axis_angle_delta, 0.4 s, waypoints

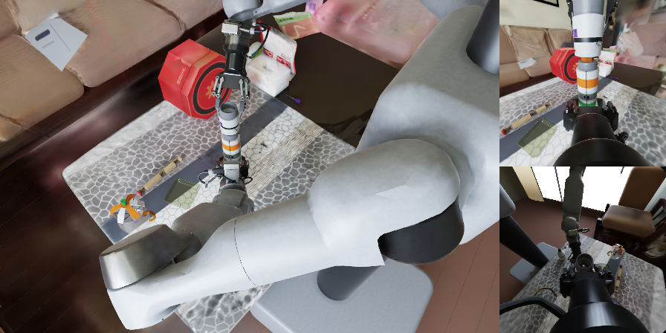R 464 -16 334, -29 57 -77, 89 45 0, 56. L 459 -15 155, 58 -67 -46, -75 -66 0, 56. Camera 28 449 992, 36 -46 -82, -79 -62 0

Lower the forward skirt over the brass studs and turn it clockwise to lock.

right position: 0.0 -0.1 -0.9; rotation: 0.19 0.97 -0.15 1.0; gripper: 1.5
left position: 0.0 0.0 0.0; gripper: 1.5
